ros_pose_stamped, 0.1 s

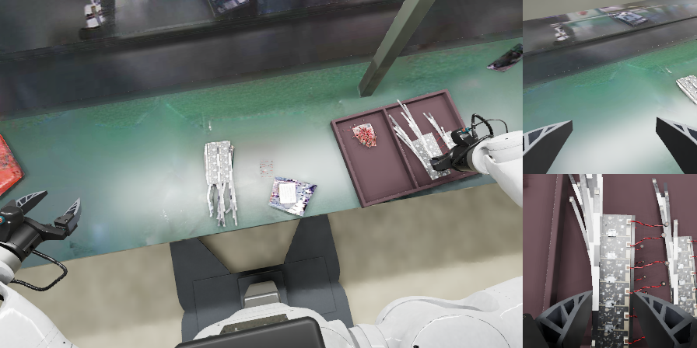R 325 -587 66, 30 2 -95, 17 -98 4, 37. L 359 412 235, 74 -30 -60, -39 -92 -1, 90. Camera 145 -25 958, 25 -4 -97, -18 -98 0
right_pose: {position: {x: 0.3253, y: -0.5874, z: 0.0658}, orientation: {x: 0.984, y: 0.089, z: 0.152, w: 0.004}}
right_gripper: {position: 0.0375}
left_pose: {position: {x: 0.3587, y: 0.4123, z: 0.2352}, orientation: {x: 0.876, y: -0.179, z: 0.440, w: 0.082}}
left_gripper: {position: 0.0898}

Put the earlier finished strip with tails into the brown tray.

right_pose: {position: {x: 0.3271, y: -0.6153, z: 0.0589}, orientation: {x: 0.983, y: 0.106, z: 0.148, w: 0.001}}
right_gripper: {position: 0.0000}
